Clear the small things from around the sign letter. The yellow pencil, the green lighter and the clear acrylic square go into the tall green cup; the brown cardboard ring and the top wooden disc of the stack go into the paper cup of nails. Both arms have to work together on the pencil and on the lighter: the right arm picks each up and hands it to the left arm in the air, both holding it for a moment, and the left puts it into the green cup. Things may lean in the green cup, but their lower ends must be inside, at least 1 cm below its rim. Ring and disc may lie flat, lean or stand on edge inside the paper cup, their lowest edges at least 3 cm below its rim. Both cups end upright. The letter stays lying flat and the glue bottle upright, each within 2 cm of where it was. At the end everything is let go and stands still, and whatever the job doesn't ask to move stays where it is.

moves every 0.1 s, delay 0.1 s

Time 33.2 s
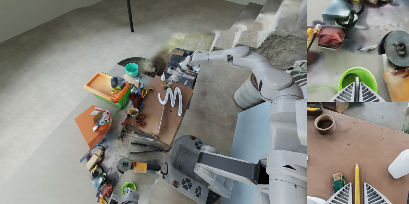C558 R527740451454588506513500599016e628634403 L459723237474592528540484590004e540613172

R501501501 L498511509
R501501502 L500512507
R501501502 L500510506
L500508505e501514501
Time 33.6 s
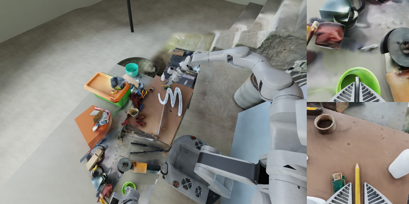C558 R527740451453588506513500599016e628634403 L458728238473592528540484590004e540620172

R500501500 L499506505e501514501
R500501500 L501506505
R500501500 L500505503
R500501500 L501505502
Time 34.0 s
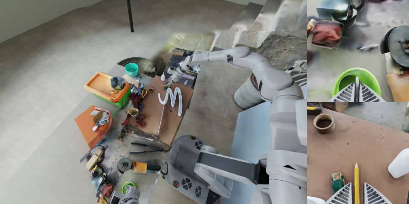C558 R527740452453588507513500599016e628634403 L458731240473592529540484590004e541624172

R500502500 L500504503
L500505503
L500502503
L499500502
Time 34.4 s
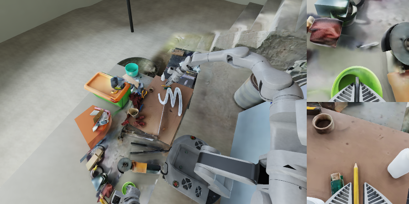C558 R527740452453588507514499599016e628634403 L459733240473592528540484590004e540625173

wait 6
R501502500
R501505500
R501506499
R501505499
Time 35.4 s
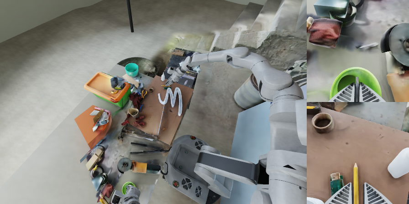C558 R527742452453588507513500599016e628635403 L458733240473592529540484590004e540625173

R501504500
R501504500
R501504499
R501503499
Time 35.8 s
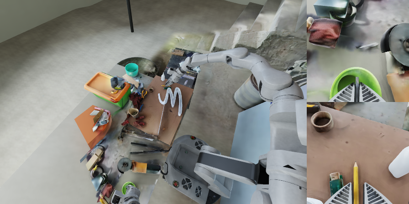C558 R527743452453588507514500599016e627635402 L458733240473592529540484590004e540625173

R501503500
R501503500
R502503499
R502503499
